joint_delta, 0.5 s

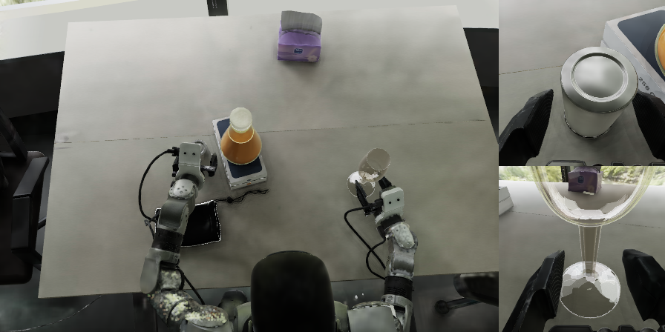R joints -8 -21 -18 10 19 0 34, 335 -239 48, 95 28 -13, 28 -96 -1, 53. L joints -46 41 -20 17 -49 37 5, 434 167 48, 83 -18 -53, -20 -98 1, 70. Camera -3 59 1077, 36 -1 -93, -6 -100 -1

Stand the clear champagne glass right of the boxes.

R465505514534488498491447 L500503511502500494506505
